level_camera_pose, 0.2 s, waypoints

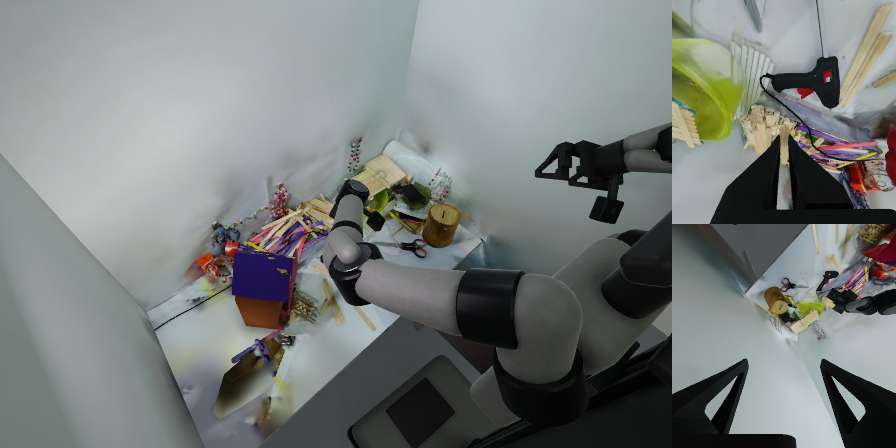R 450 517 535, -34 82 45, -94 -34 -9, 89. L 21 837 681, -22 95 22, -44 11 -89, 9. Camera 955, 1 78 62, 100 -1 0
R612629384466582545406466491089 L505709420478595522456511411009

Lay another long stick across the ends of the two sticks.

L506708418476595520463510408005
